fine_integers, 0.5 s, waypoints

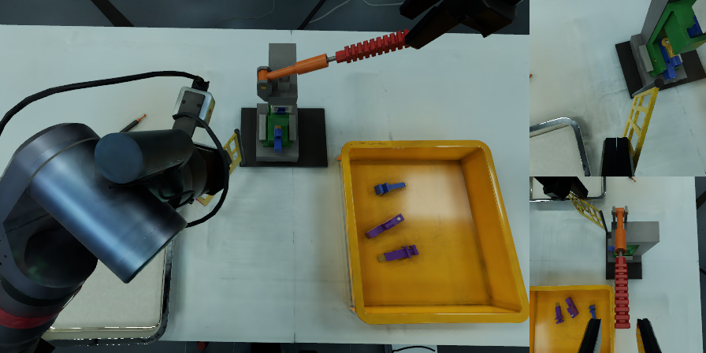R 399 -153 355, -1 41 -91, 100 1 0, 31. L 299 114 174, 47 -11 -88, -25 -97 0, 0. Camera 139 14 612, 29 0 -96, 1 -100 1
39931,-15278,35512,-19825,-19912,-4192,3104,29945,11378,17371,29654,-3718,7634,0

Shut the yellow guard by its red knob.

39926,-15262,35511,-19809,-19933,-4188,3222,28232,9388,17274,29590,-2766,8623,0
